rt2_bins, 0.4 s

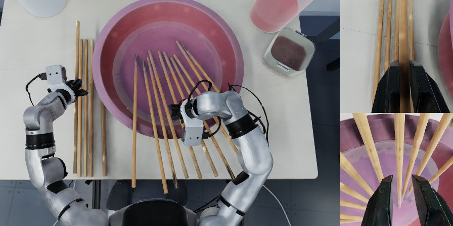R 292 -63 183, 2 32 -95, -8 94 32, 21. L 420 249 108, 69 -14 -71, 8 -96 27, 10. Camera 155 4 859, 21 -7 -97, -1 -100 7

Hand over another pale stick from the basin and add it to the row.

0 128 128 128 128 128 128 195 116 147 91 165 128 126 253
